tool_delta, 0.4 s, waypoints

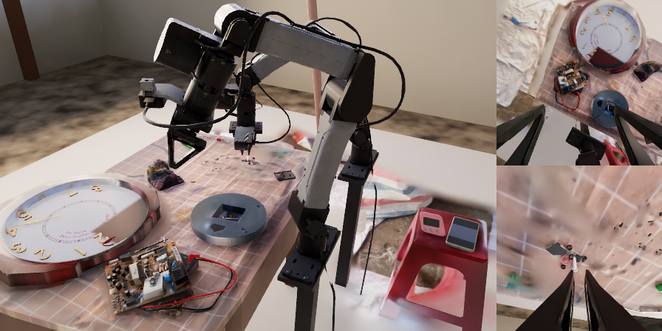R -12 612 1166, -2 100 0, -100 -2 3, 18. L -131 348 676, -46 89 0, -2 -2 100, 98. Camera 644, 0 50 87, 100 1 0

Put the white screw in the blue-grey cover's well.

R491497511501500501499
